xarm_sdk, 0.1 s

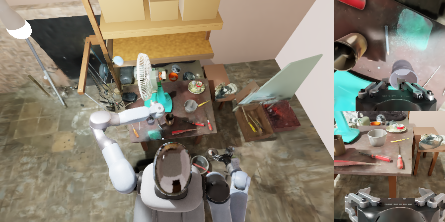R 295 -334 115, 79 21 -58, 24 -97 -3, 103. L 531 145 96, 30 15 -94, -53 85 -3, 20. Camera -110 8 1353, 49 3 -87, 5 -100 -1
right.set_servo_cartesian([294.6, -334.0, 114.9, -177.4, -54.4, 12.0])
right.set_gripper_position(850)
left.set_servo_cartesian([530.8, 144.6, 95.9, -178.3, 19.4, -147.6])
left.set_gripper_position(162)

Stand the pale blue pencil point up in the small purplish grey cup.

left.set_servo_cartesian([513.5, 116.0, 66.7, -179.3, 4.9, -144.4])
left.set_gripper_position(164)
